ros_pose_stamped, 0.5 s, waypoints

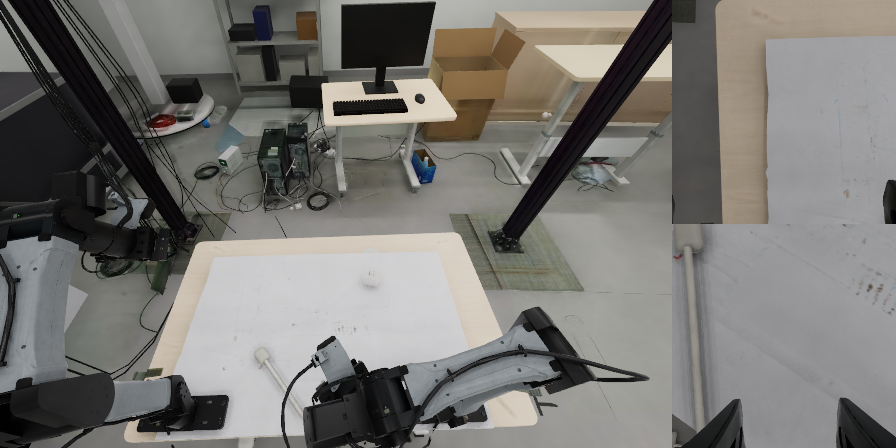R 36 -54 147, 47 33 -82, 57 -82 -1, 45. L 275 350 298, 46 -3 -89, -2 -100 3, 98. Camera -104 -65 803, 66 0 -75, -2 -100 -1
right_pose: {position: {x: 0.0355, y: -0.0542, z: 0.1473}, orientation: {x: -0.910, y: -0.281, z: -0.289, w: 0.093}}
right_gripper: {position: 0.0451}
left_pose: {position: {x: 0.2751, y: 0.3502, z: 0.2979}, orientation: {x: 0.972, y: -0.004, z: 0.234, w: 0.014}}
left_gripper: {position: 0.0982}

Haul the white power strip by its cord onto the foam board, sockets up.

right_pose: {position: {x: -0.0230, y: -0.0482, z: 0.1134}, orientation: {x: -0.894, y: -0.303, z: -0.313, w: 0.102}}
right_gripper: {position: 0.0446}
